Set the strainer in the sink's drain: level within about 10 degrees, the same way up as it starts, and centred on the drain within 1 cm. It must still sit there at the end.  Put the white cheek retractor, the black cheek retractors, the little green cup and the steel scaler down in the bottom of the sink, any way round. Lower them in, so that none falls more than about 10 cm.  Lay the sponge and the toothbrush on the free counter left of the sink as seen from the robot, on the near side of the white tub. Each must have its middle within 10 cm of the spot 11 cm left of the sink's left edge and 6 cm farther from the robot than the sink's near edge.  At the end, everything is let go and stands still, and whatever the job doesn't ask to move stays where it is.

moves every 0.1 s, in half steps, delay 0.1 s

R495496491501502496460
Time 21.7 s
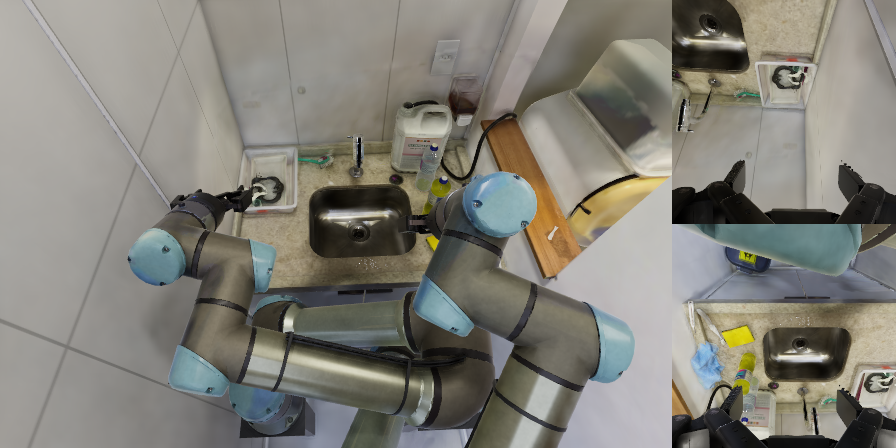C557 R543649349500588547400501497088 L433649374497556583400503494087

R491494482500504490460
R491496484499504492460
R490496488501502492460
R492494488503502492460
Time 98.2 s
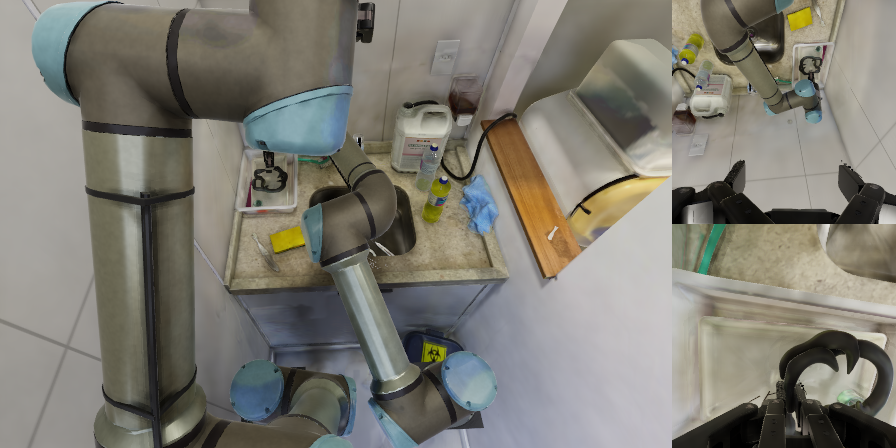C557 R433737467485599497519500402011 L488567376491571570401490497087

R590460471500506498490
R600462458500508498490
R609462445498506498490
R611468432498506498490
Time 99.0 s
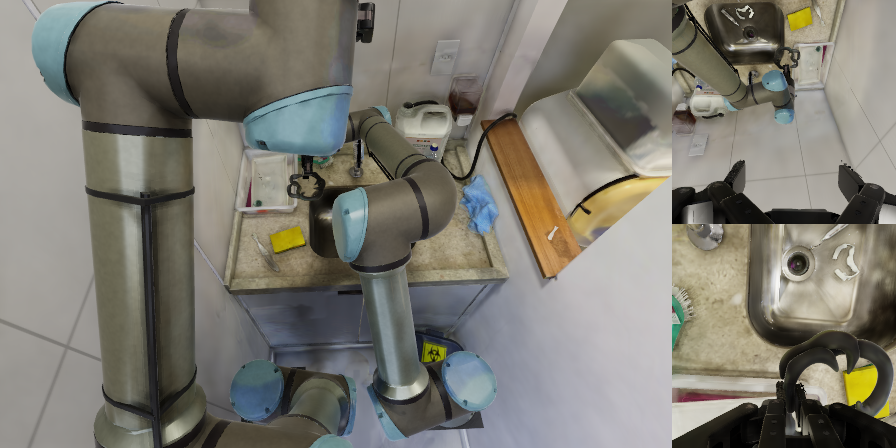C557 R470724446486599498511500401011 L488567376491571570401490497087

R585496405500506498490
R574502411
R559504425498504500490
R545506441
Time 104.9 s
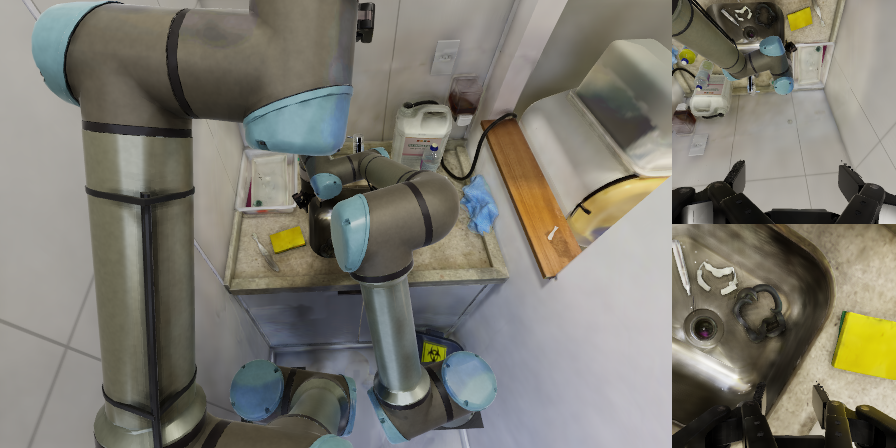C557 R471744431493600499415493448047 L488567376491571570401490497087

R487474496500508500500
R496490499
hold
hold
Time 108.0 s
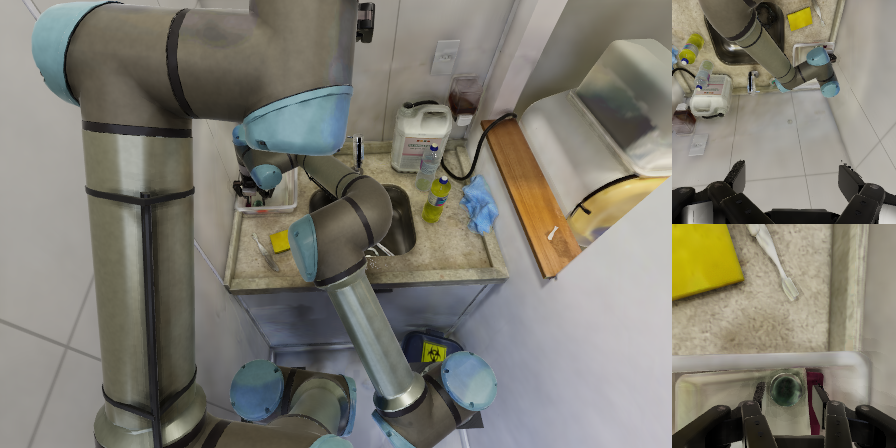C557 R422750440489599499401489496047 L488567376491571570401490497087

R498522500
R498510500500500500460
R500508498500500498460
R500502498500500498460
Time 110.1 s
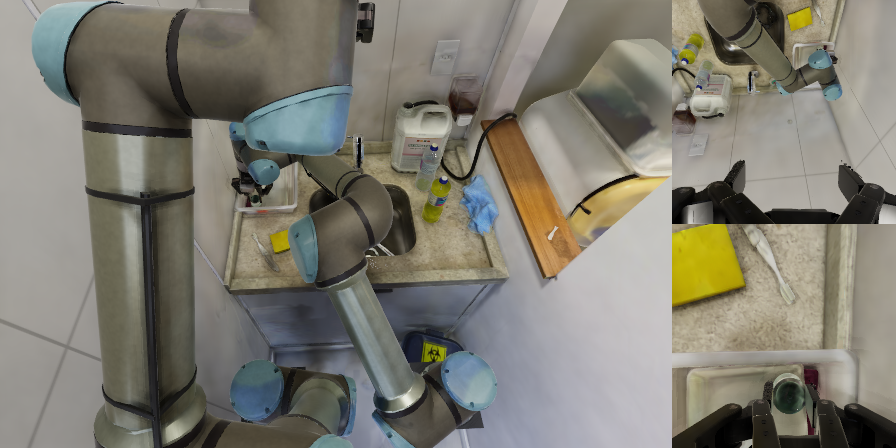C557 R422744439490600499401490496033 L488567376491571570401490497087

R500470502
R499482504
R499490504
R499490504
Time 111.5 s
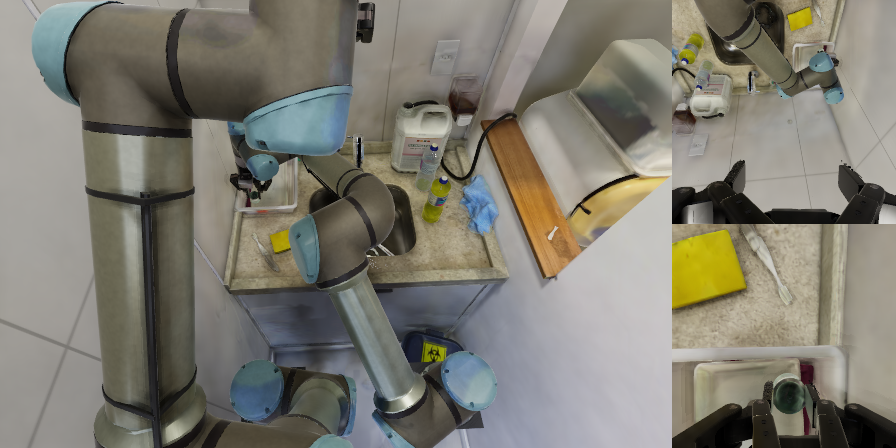C557 R422739440490599500401490496033 L488567376491571570401490497087

R679468535504482499490
R743462527504476499490
R759462506505474497490
R728472486505476497490
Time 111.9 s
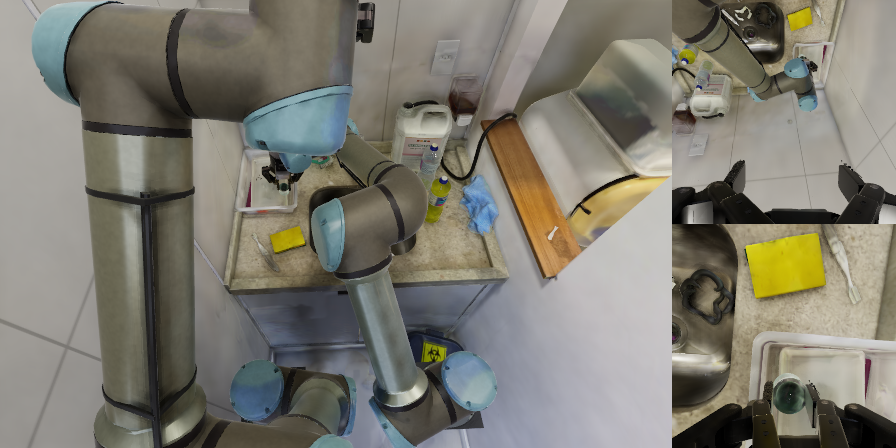C557 R454733445490600501402491484033 L488567376491571570401490497087

R654484480502484498490
R571496488502492500490
R517502495
hold
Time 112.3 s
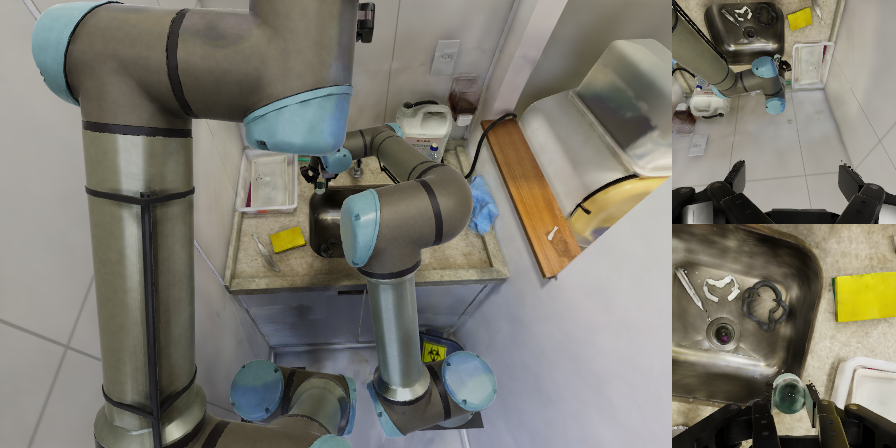C557 R480730442491600502403492475033 L488567376491571570401490497087

hold
hold
R499520504500496498490
R504568515502486498490
R511634528505472497490
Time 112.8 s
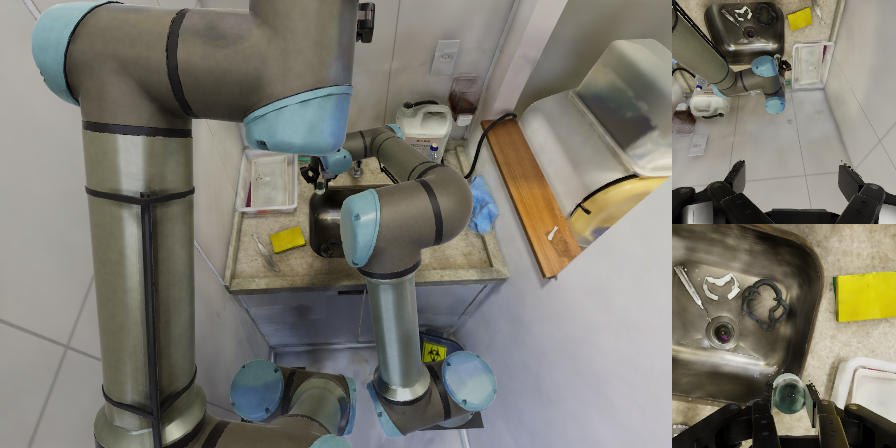C557 R480732443491600503404492473033 L488567376491571570401490497087

R521694530507460497490
R530726523509454495490
R535734508509452495490
R536714494507456495490
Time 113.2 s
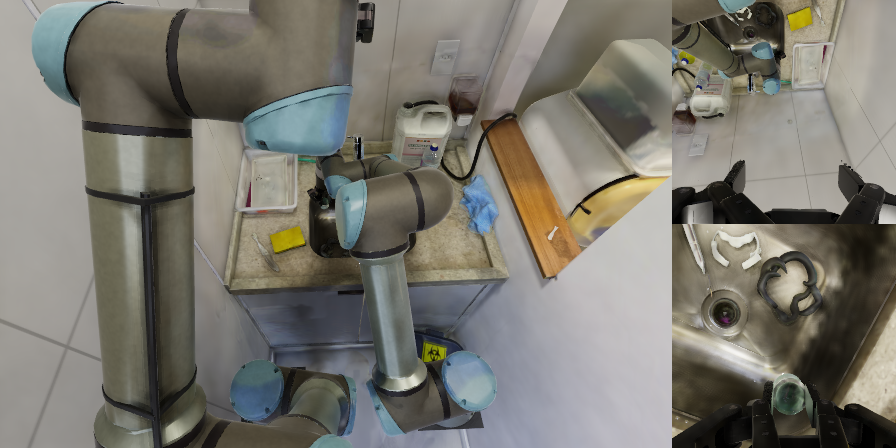C557 R483765448492600506413496450033 L488567376491571570401490497087

R531676485505462495490
R523616484505476497490
R512554490502488498490
R505516495
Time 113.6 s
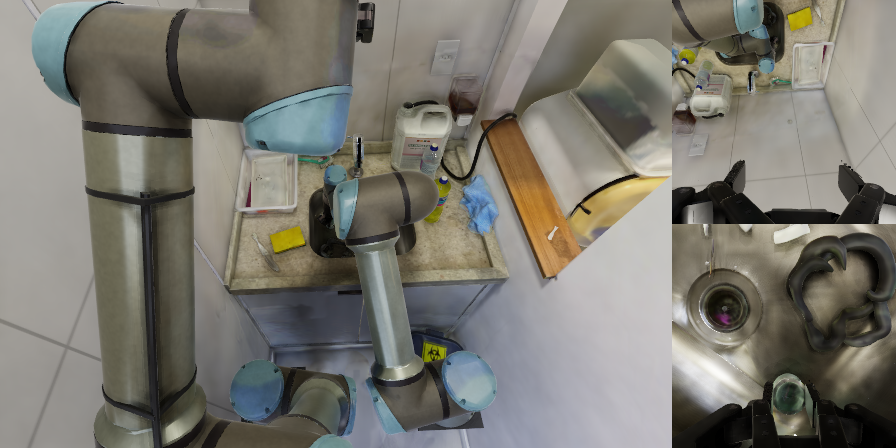C557 R488793446493599508426500433033 L488567376491571570401490497087

R502504498
R502504498
R502504498
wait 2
R500510500
R500516500
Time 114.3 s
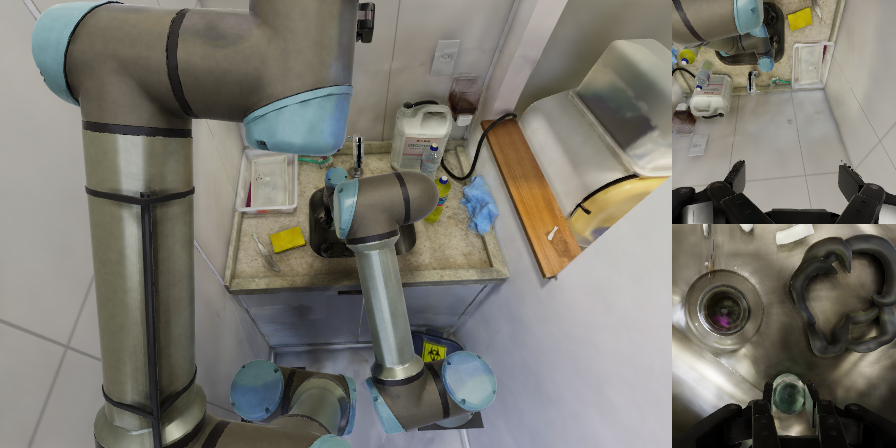C557 R488795446493599508426500432033 L488567376491571570401490497087

R500516502
R500514502
R500514502
R500510500
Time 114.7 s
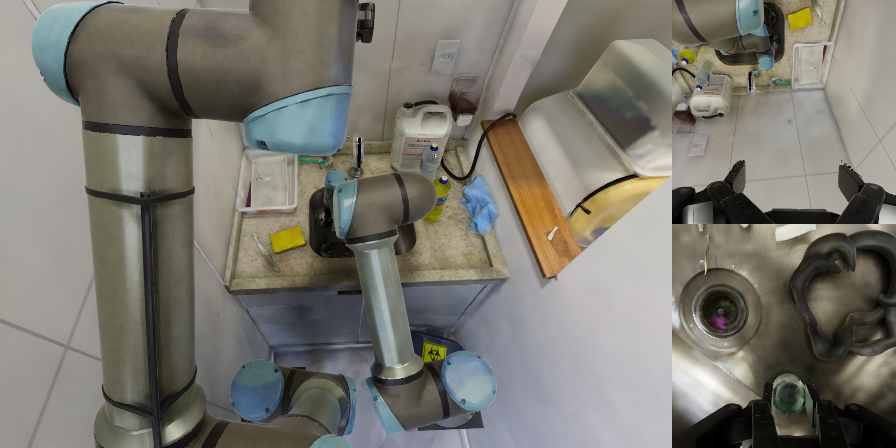C557 R488798446493599508426500432033 L488567376491571570401490497087

R500504502500500500514
R500500502500500500513
R500500502500500500513
R500500500500500500510
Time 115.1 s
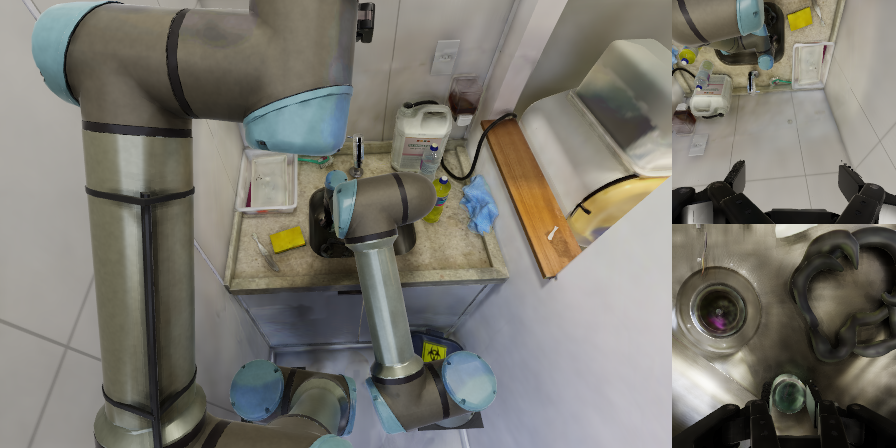C557 R488799446493599507426500432041 L488567376491571570401490497087

R500494500
R500486500
R500478500
R500472502
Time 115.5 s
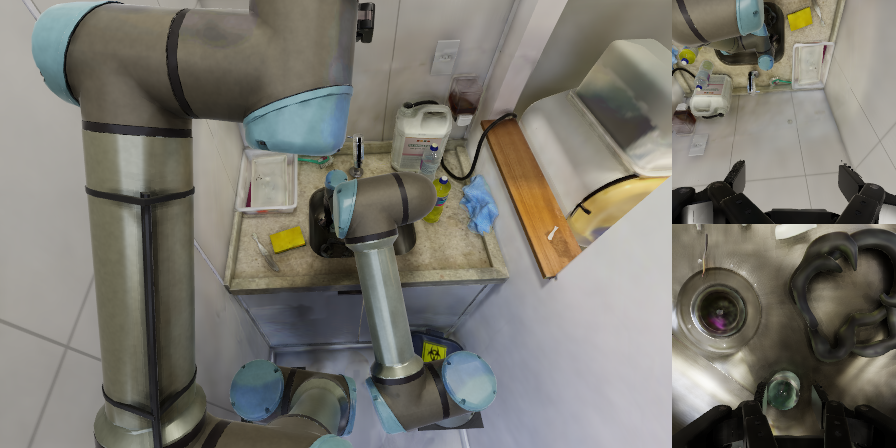C557 R488798446493599507426500432046 L488567376491571570401490497087

R500470500
R500470500
R500478500
R500488502
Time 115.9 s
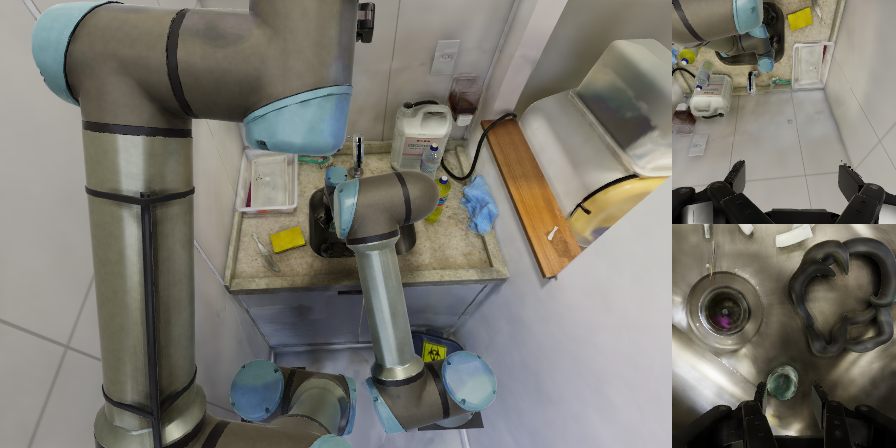C557 R488793446493599507426500432046 L488567376491571570401490497087

hold
hold
hold
hold
R501476494
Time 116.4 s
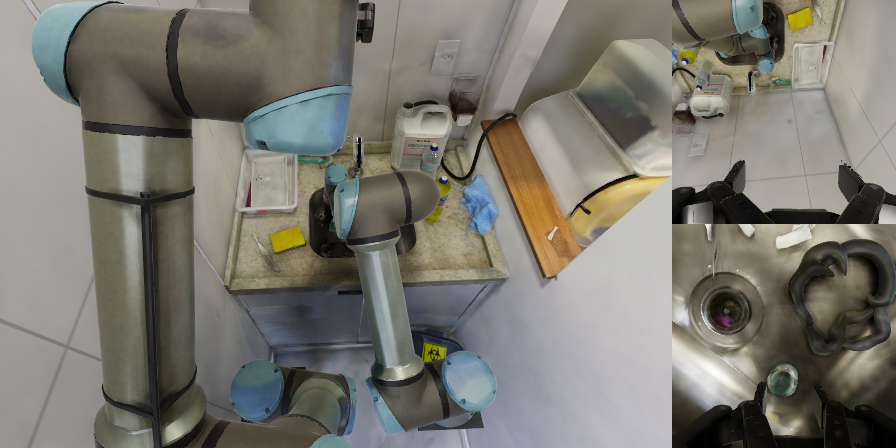C557 R488792446493599507426500432046 L488567376491571570401490497087

R508418479
R518346452
R527298423
R531296402
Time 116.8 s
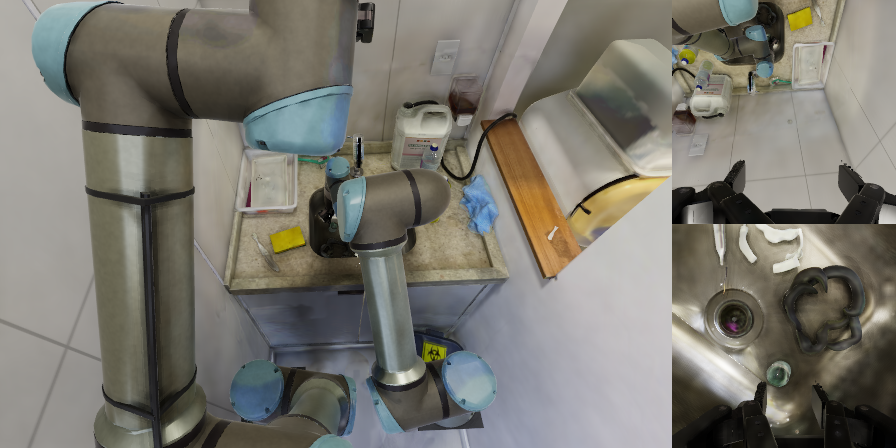C557 R490774440493599507426500433046 L488567376491571570401490497087

R529328401
R521388426
R510450465
R502490490
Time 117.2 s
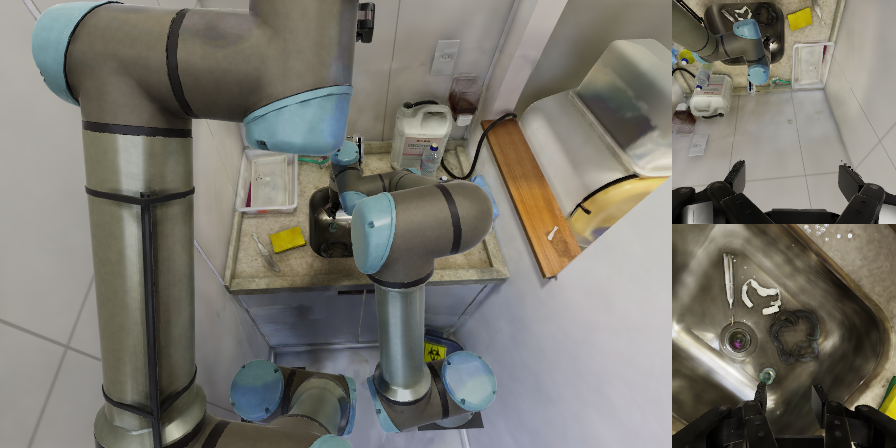C557 R495746425493599508426500433046 L488567376491571570401490497087

hold
hold
hold
hold
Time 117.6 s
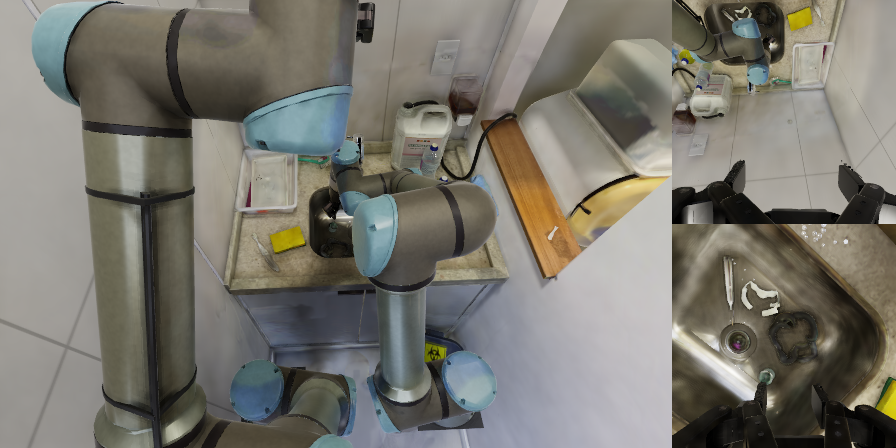C557 R495746425493599508426500433046 L488567376491571570401490497087

hold
hold
hold
hold
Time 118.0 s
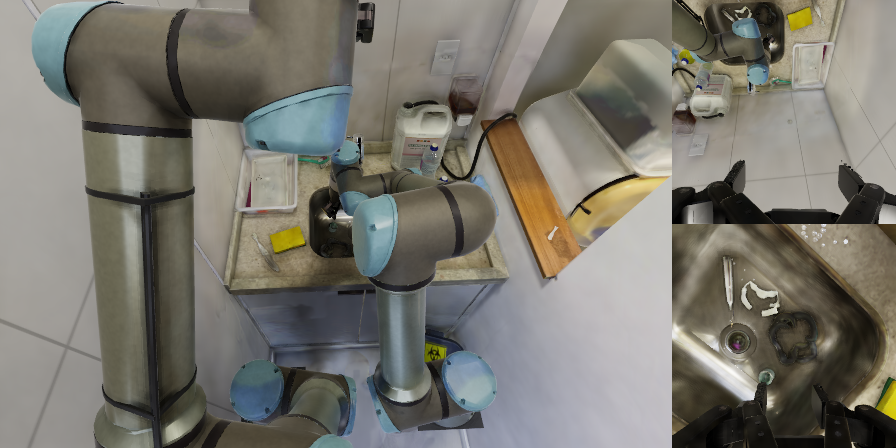C557 R495746425493599508426500433046 L488567376491571570401490497087

hold
hold
hold
hold
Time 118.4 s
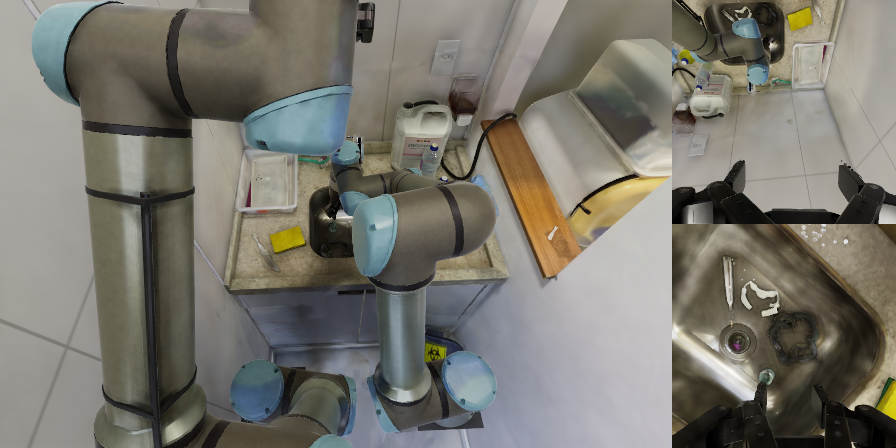C557 R495746425493599508426500433046 L488567376491571570401490497087

done
